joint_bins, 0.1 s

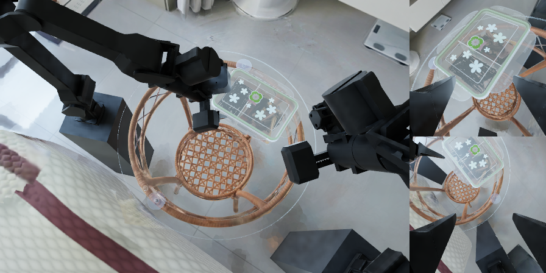R joints -11 79 81 -75 6 18, 125 -147 220, 21 23 -95, 75 -66 0, 85. L joints 8 81 45 -14 -9 -1, 183 87 95, 41 -49 -77, -84 -54 -11, 86. Camera -114 -41 721, 29 17 -94, 51 -86 0

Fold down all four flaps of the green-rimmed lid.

128 128 128 128 128 128 255 129 128 130 120 127 119 254
